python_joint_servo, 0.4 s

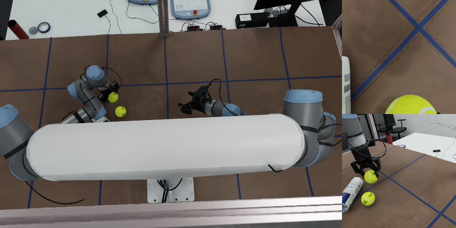R joints 19 -81 122 -36 80 32, 372 -96 288, 51 66 -55, 74 -66 -12, 87. L joints -45 -108 -103 -99 -122 -102, 478 319 118, 0 -7 -100, 70 -71 5, 68. Camera -172 -24 1587, 34 0 -94, -5 -100 -2
right.servo_j([0.337, -1.414, 2.125, -0.628, 1.389, 0.564])
right.gripper.move(0.087)
left.servo_j([-0.792, -1.885, -1.799, -1.736, -2.131, -1.781])
left.gripper.move(0.068)

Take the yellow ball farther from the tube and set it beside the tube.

right.servo_j([0.338, -1.413, 2.123, -0.626, 1.393, 0.566])
left.servo_j([-0.762, -1.886, -1.627, -1.854, -2.075, -1.771])
left.gripper.move(0.028)
